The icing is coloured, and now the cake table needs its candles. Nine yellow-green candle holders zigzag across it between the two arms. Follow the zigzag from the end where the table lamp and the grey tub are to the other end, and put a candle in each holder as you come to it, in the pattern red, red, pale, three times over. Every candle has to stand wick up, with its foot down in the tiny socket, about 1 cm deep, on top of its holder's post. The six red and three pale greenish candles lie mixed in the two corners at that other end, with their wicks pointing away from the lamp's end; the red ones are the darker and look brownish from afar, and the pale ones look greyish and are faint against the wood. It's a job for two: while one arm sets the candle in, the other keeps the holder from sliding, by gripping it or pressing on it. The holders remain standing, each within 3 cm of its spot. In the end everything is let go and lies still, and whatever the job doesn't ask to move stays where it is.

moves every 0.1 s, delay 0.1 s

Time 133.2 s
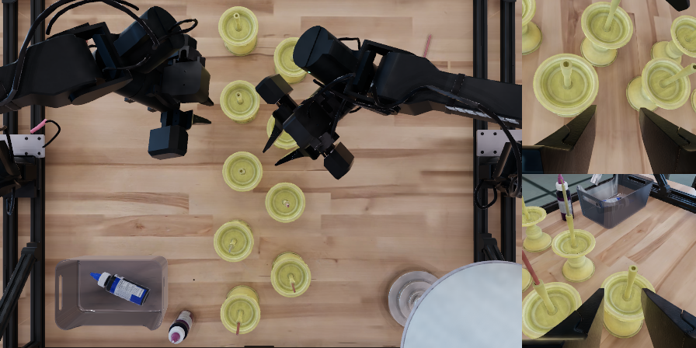C590 R502673257434548443434498575025 L479675276559578480496479402028

R495502501 L492507509498494503500
R495502501501498499500 L491508510498493504500
R495503501501498499500 L491508510498493504500
R496502501501497499500 L491507510498493504500
R496502501502497499505 L492507509498493504505
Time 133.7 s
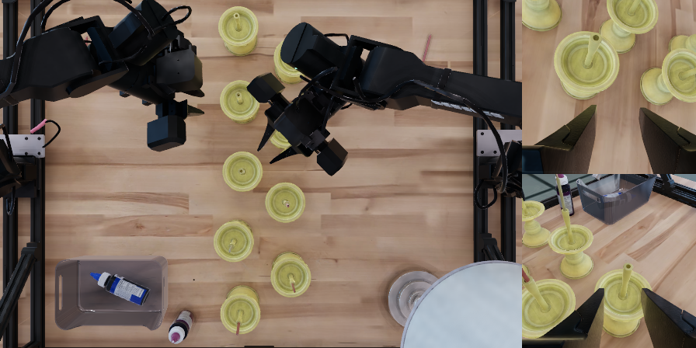C590 R500675258437551441431499573025 L475678280557581485507476403028

R496502501502498498505 L491508510498492504505
R495502501501498498500 L491509510498492505500
R495502501501498498500 L491508510498492505500
R496501501 L493506508498494504500
R497501501501498499500 L493506508498493503500
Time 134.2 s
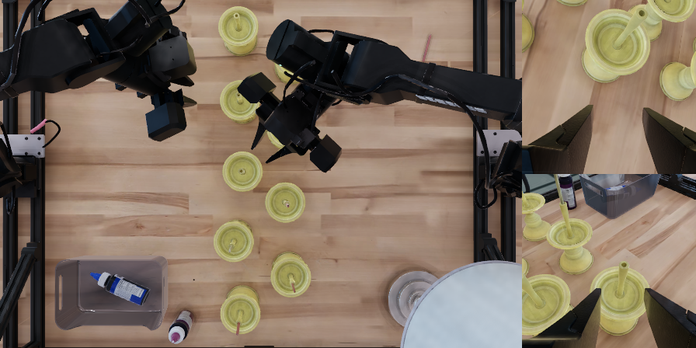C590 R498676258441554440429500570029 L471682285552585489522474406033

R497502502502497499500 L492507509498492504500
R497502501502497498500 L491509510498492505500
R497501501502497499500 L491508510497492505500
R498501501 L494505506498495503500
R498500500501499499500 L494505507498494503500
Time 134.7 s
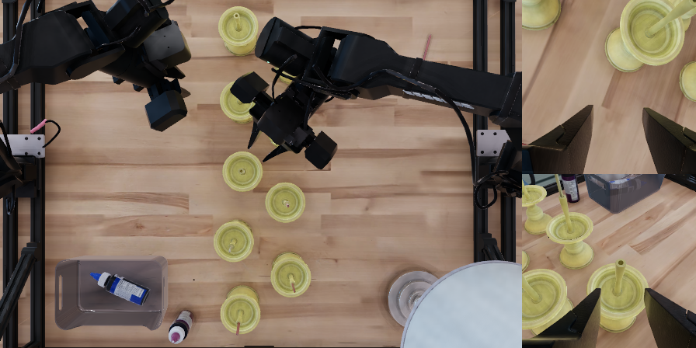C590 R497677259445557439426500567029 L466686290548588492535473411033

R498501500501498498500 L493506509498492504500
R497501501501498498500 L492508510498491505500
R497501501501498499500 L492506509498491504500
R498501500 L493506509498491505500
R499500500501498499500 L492507510497490505500
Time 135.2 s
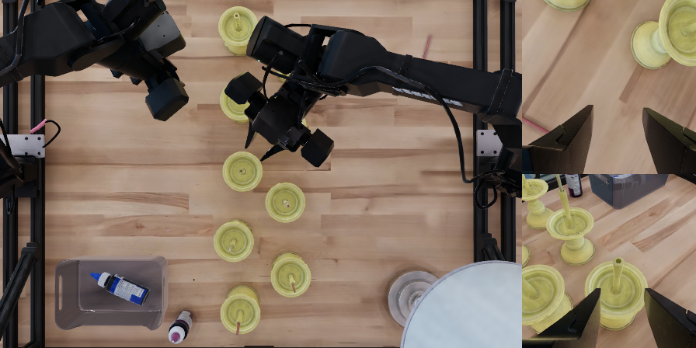C590 R496678259448559438424501564029 L463689294542591495549473417033

R499501500 L491508510497489506500
L493506508498492504500
L494505507498492505500
L493506508498490506500
L492506510497489506500
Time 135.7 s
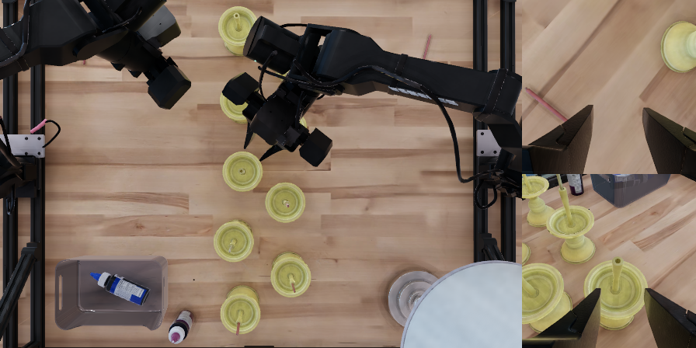C590 R496678259450560438423501563029 L459692298535594498564475427033

L492507510497488506500
L492506509497488506500
L493506507497489506500
L496503504498493504500
L496503504498493504500
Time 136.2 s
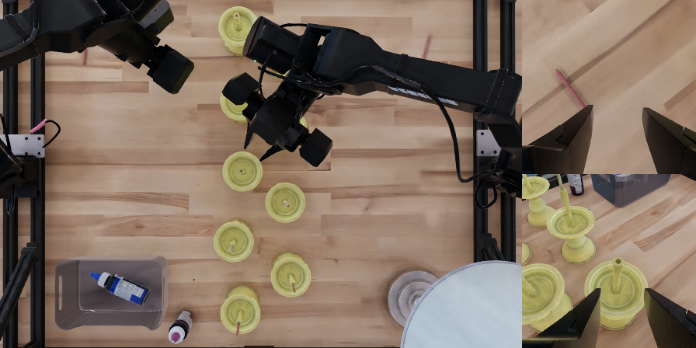C590 R496678259450560438423501563029 L455695302524597499579479443033

L496503505498492504500
L495505506497491505500
L496504505498492504500
L497503504498492504500
L497503504498491505500
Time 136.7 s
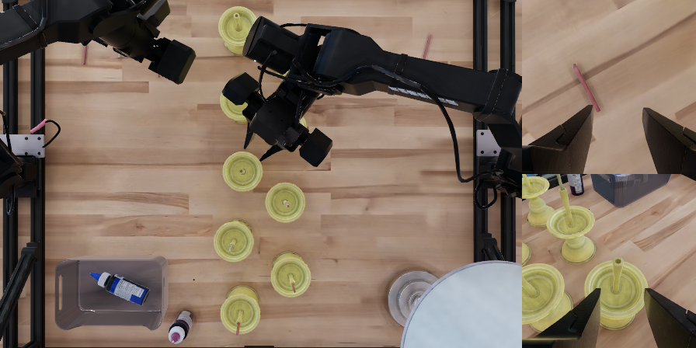C590 R496678259450560438423501563029 L453697304518598498587483454033

L497502504498491505500
L496502503498492504500
L498502502499495503500
L498502502498495503500
L498502503498493504500
